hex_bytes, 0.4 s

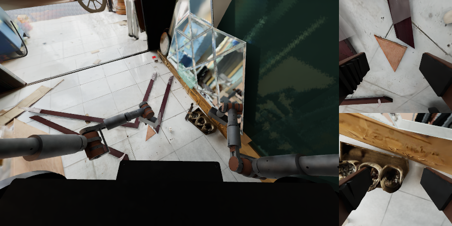R 379 815 455, 21 95 23, 74 0 -67, 72. L -154 854 426, 1 100 2, 89 0 -46, 72. Base. Camera 972, 0 84 54, 100 0 0

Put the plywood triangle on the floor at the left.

80080080080080080000674C7FE87A7F78087FB0258008007FE
